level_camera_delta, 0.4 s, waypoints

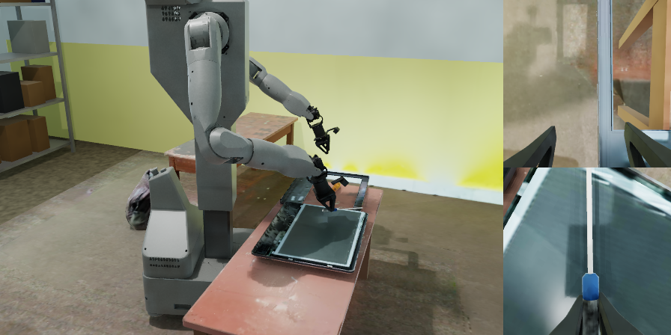R 321 798 1698, 40 91 9, 18 2 -98, 13. L 408 765 2363, 41 90 -13, -32 1 -95, 57. Base. Camera 893, 0 34 94, 100 0 0

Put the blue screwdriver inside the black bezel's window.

R541501634500448500487 L500500500500500500501 B500500500
